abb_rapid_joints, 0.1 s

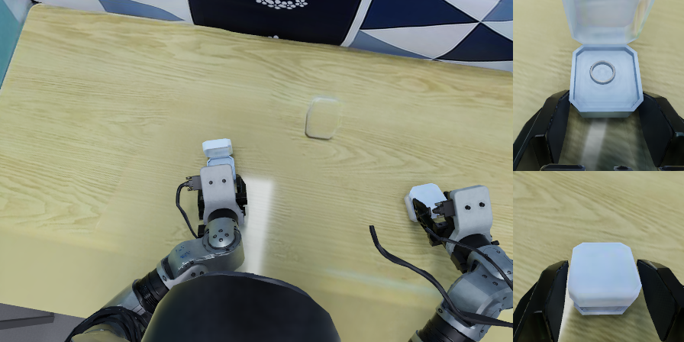R joints -23 -14 -32 -10 -27 42 70, 310 -253 61, 74 29 -60, 37 -93 1, 49. L joints -19 22 -34 -19 -53 25 70, 290 107 19, 76 22 -61, 29 -96 1, 49. Camera 108 10 708, 29 6 -95, 18 -98 0
T_ROB_R: MoveAbsJ [-22.6,-13.8,-32.3,-10.1,-26.6,41.6,69.5], vmax, fine, tool0;
T_ROB_R: g_MoveTo 48.8;
T_ROB_L: MoveAbsJ [-19.0,21.8,-33.6,-18.8,-53.0,24.7,69.9], vmax, fine, tool0;
T_ROB_L: g_MoveTo 49.1;

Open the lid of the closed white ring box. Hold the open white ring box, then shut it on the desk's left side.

T_ROB_R: MoveAbsJ [-31.3,-25.3,-18.3,-5.7,-35.7,58.7,79.3], vmax, fine, tool0;
T_ROB_R: g_MoveTo 37.8;
T_ROB_L: MoveAbsJ [-21.9,8.5,-34.6,-8.4,-44.6,16.9,81.8], vmax, fine, tool0;
T_ROB_L: g_MoveTo 38.2;
